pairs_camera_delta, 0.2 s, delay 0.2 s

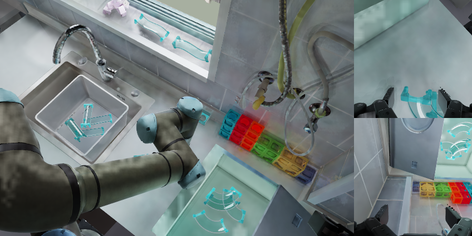R 316 215 483, 30 8 95, -82 -48 30, 88. L -36 198 936, -24 75 62, -94 -4 -33, 69. Camera 1156, 0 -47 -88

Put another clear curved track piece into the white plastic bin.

L: position x=+0 y=+0 z=+0 rotation rx=-0.1 ry=-0.1 rz=+0.0 grip=-40
